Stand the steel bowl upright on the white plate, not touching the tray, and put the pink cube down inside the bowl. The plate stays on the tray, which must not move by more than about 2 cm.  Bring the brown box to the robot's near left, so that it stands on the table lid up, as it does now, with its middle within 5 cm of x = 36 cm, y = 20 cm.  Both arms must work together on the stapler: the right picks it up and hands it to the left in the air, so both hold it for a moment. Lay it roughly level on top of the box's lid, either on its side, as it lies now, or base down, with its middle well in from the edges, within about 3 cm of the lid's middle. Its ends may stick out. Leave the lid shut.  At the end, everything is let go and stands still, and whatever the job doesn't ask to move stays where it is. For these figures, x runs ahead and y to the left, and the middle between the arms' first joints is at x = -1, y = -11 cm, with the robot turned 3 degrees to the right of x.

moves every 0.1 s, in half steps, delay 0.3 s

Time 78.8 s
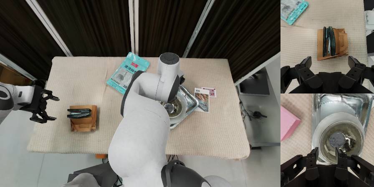C569 R535699320510599489567485427040e504577226 L402677297542590502505500400085e426554210

R495510510
R495506509
R494502507
R493498505
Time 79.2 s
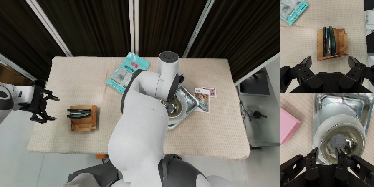C569 R536701322511599488567484427040e503579228 L402677297542590502505500400085e426554210

R491496504
R493496503
R494498502
hold
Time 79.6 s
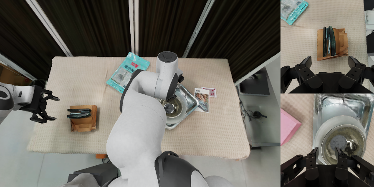C569 R536701322512598487567483428040e503580229 L402677297542590502505500400085e426554210

hold
hold
hold
R499514498
